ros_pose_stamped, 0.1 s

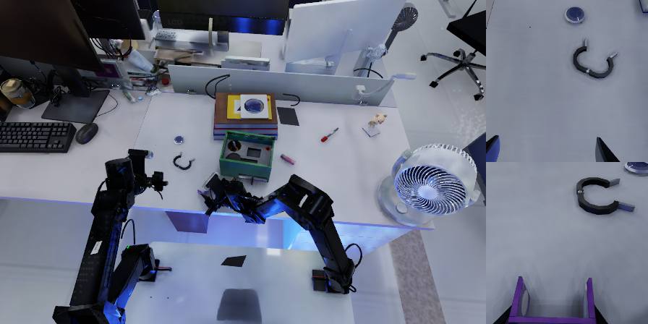R 288 145 18, 46 78 -42, 86 -51 0, 46. L 263 322 158, 70 0 -72, -1 -100 -1, 63. Camera -137 9 932, 52 1 -85, 5 -100 2
right_pose: {position: {x: 0.2876, y: 0.1449, z: 0.0176}, orientation: {x: -0.733, y: -0.416, z: -0.467, w: 0.267}}
right_gripper: {position: 0.0464}
left_pose: {position: {x: 0.2633, y: 0.3218, z: 0.1580}, orientation: {x: -0.926, y: 0.008, z: -0.377, w: 0.002}}
left_gripper: {position: 0.0626}

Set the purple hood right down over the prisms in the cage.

right_pose: {position: {x: 0.2858, y: 0.1320, z: 0.0409}, orientation: {x: -0.747, y: -0.426, z: -0.449, w: 0.243}}
right_gripper: {position: 0.0356}
left_gripper: {position: 0.0631}
